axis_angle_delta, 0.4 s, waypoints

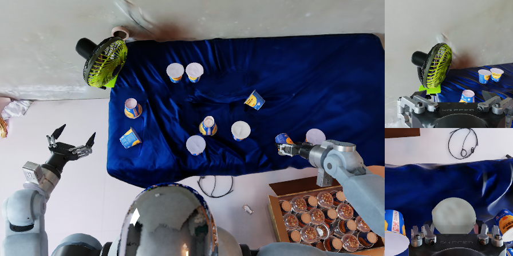R 432 -374 41, 52 31 -80, -18 95 26, 69. L 415 328 209, 91 -26 -31, -27 -96 2, 104. Camera -3 -31 1159, 41 0 -91, 1 -100 0

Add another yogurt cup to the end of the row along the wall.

right position: 2.8 2.0 6.0; rotation: 0.45 0.00 -0.89 12.4; gripper: 3.8
